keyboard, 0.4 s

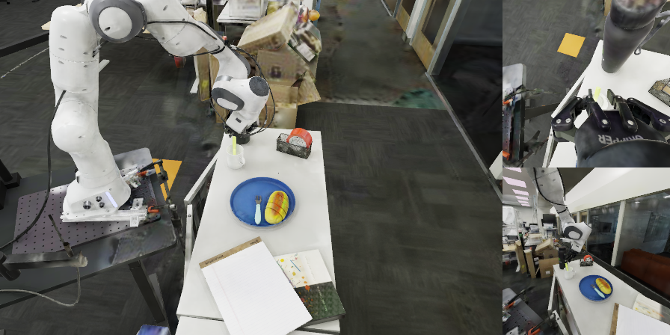R -62 789 1041, -25 86 44, 95 15 26, 40. Camera 928, 0 68 73, 100 0 0

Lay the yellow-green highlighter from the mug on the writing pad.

> a4 f25 w7 x1
